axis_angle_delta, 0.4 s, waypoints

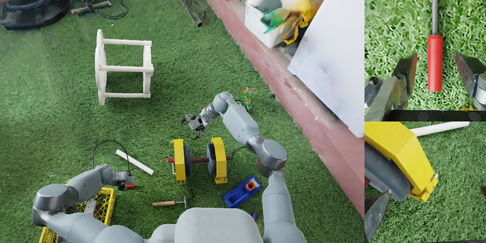R 571 66 262, -19 59 -78, 72 63 30, 100. L 321 394 36, 3 -22 -97, -100 -9 -1, 43. Camera 63 58 1472, 43 2 -90, 3 -100 -1

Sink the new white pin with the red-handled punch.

right position: 0.0 0.0 0.0; gripper: 10.1
left position: 0.0 -0.4 -2.6; rotation: 0.62 0.61 0.48 0.2; gripper: 3.7
